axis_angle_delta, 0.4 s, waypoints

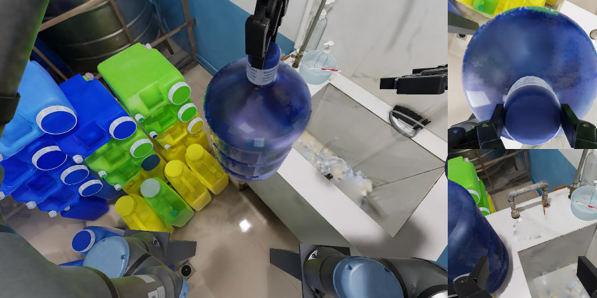R 397 -317 827, 60 42 -69, 44 -88 -15, 88. L 386 -39 895, 0 0 -100, 94 -35 0, 58. Camera 71 -1 1156, 41 7 -91, 7 -100 -4

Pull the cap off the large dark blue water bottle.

right position: -1.0 6.3 2.2; rotation: 0.34 -0.69 0.65 30.1
left position: 5.3 -9.1 -1.0; rotation: -0.60 -0.80 0.04 0.1; gripper: 1.9
